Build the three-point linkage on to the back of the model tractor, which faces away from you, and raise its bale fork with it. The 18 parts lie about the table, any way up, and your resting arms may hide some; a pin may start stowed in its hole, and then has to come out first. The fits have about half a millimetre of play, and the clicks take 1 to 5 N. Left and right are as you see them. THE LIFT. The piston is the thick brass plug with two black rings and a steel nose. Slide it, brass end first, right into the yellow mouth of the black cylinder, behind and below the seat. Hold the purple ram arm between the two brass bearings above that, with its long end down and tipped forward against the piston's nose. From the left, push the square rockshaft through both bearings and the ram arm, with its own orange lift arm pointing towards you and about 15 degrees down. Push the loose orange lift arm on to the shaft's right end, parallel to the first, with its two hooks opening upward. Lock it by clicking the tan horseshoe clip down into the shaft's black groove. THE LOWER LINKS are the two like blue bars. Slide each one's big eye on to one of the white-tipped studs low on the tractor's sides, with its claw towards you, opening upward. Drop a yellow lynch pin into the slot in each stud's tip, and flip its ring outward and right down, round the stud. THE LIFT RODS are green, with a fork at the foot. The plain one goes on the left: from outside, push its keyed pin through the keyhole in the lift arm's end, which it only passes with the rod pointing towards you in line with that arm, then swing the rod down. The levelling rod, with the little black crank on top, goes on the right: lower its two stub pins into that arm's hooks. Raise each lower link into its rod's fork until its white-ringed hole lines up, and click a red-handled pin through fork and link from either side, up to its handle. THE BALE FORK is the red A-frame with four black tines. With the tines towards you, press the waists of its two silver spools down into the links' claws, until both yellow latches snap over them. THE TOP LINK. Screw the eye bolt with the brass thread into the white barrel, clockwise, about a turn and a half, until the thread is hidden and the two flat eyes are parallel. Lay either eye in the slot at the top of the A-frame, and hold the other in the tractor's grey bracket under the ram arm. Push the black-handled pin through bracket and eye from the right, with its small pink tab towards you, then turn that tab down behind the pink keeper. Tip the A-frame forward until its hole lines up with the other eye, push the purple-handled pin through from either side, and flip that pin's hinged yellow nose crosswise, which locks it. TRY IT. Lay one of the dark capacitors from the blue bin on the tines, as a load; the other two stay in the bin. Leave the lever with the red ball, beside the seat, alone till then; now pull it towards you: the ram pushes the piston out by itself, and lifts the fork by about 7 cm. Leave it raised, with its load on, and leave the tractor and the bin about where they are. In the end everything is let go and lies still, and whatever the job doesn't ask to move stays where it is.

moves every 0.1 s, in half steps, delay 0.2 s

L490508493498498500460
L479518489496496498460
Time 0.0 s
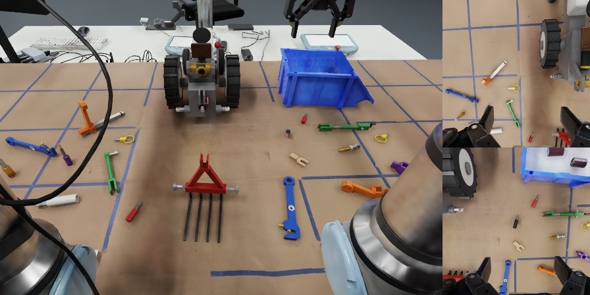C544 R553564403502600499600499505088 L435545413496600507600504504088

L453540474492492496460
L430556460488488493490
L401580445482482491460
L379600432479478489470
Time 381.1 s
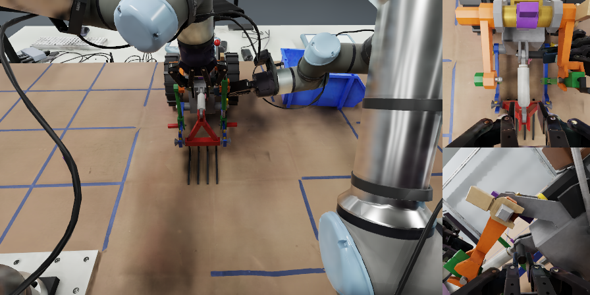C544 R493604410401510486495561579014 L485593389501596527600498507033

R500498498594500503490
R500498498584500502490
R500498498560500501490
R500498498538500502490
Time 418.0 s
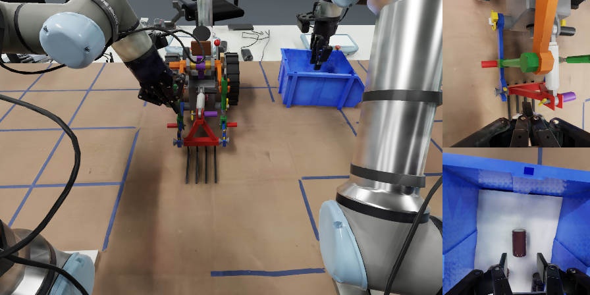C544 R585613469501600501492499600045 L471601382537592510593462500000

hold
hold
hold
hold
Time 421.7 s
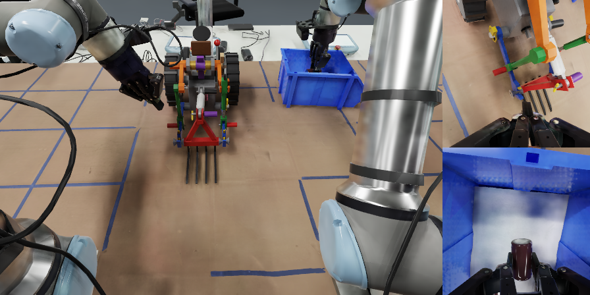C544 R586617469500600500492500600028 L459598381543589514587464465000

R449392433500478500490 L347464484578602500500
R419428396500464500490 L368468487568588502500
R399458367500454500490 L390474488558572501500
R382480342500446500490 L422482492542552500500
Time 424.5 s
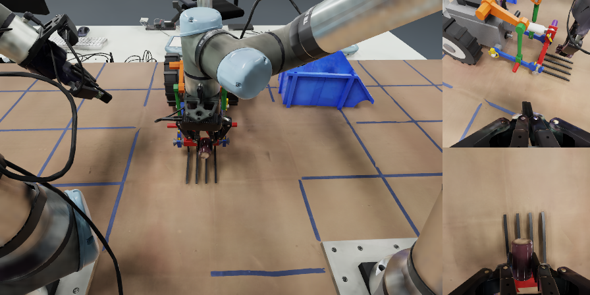C544 R488621366500600501400500500028 L430591379556580523543497410000

R492510498
R496506498
R498504498
hold
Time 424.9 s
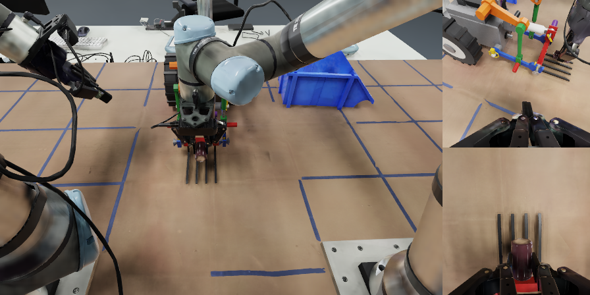C544 R486624367500600501400500496028 L430591379556580523543497410000

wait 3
R502506500
R502514500
R502528500
R504542500
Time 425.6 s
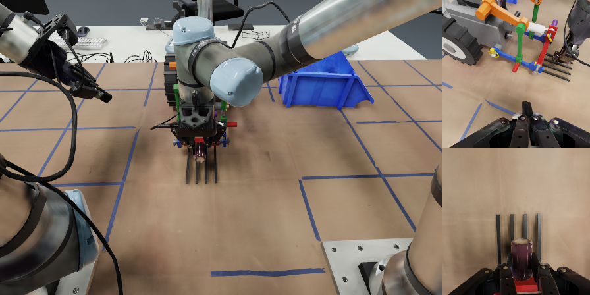C544 R486625366500600501400500496028 L430591379556580523543497410000

R504548500
R504548500
R504540502
R502532502
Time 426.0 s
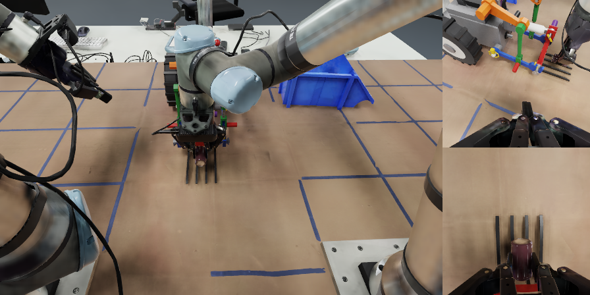C544 R486629366500600501400500496028 L430591379556580523543497410000

R502524502
R502518502
R502512502
R502508502
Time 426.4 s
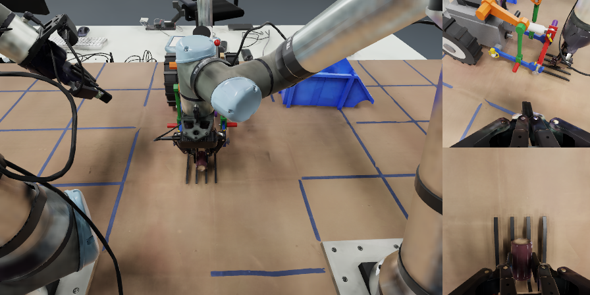C544 R486633366500600501400500496028 L430591379556580523543497410000

R502504502
hold
hold
R500500500500500500514
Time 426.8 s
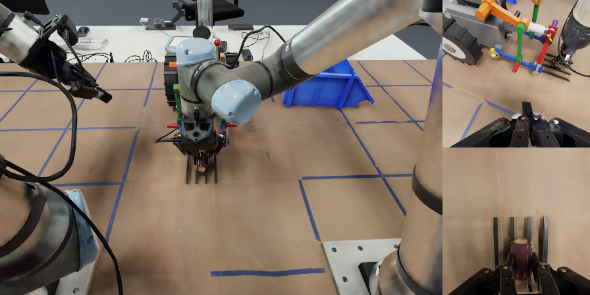C544 R486634366500600501400500496028 L430591379556580523543497410000

R500500500500500500514
R500500500500500500514
R500500500500500500514
R500500500500500500514
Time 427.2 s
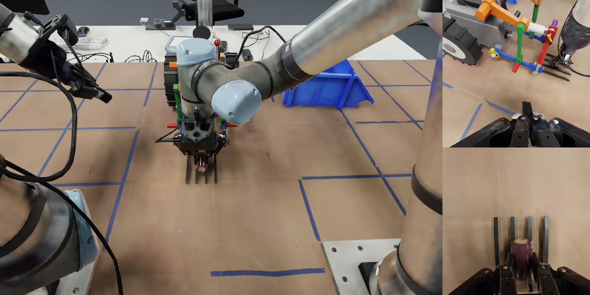C544 R486634366500600501400500496028 L430591379556580523543497410000

hold
hold
hold
R500492500
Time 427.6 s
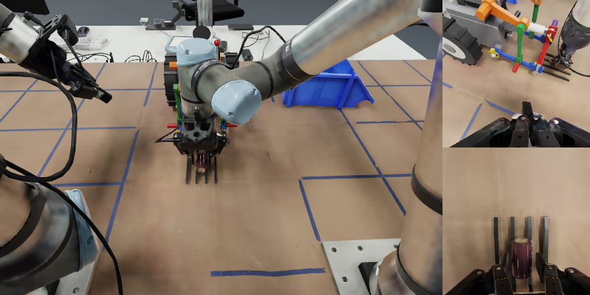C544 R486634366500600501400500496042 L430591379556580523543497410000

R500484500
R500464500
R498442500
R498414504500494500500
R498390506500490502500
R497364512500478502500
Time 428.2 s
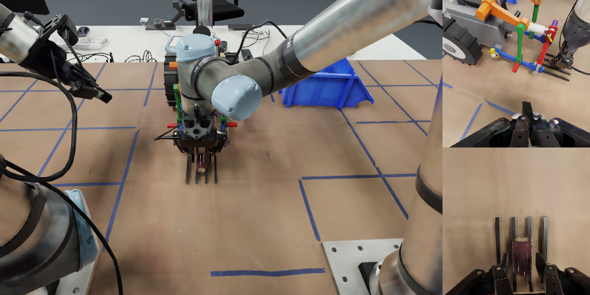C544 R486631366500600500400500496042 L430591379556580523543497410000

R499344518500468504500
R499324524502454504460
R498308530502442506460
R498298534502434506460
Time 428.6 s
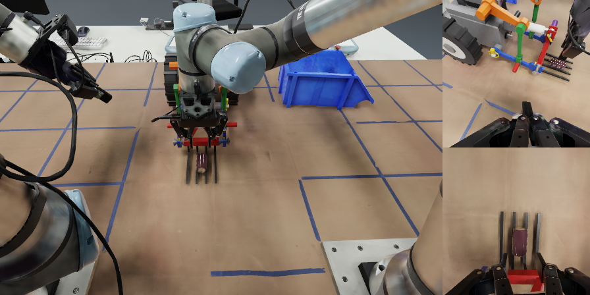C544 R486617367500600500401500488042 L430591379556580523543497410000

R498292536504428506490
R501304550504426506466
R503318562504424506481
R507354594504424506500
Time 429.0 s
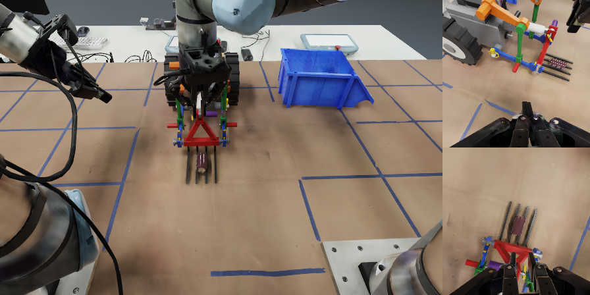C544 R486594372497600500407497462012 L430591379556580523543497410000

R512386621504422506500
R518426653506422508500
R523460679506422506500
R526482698506422508500
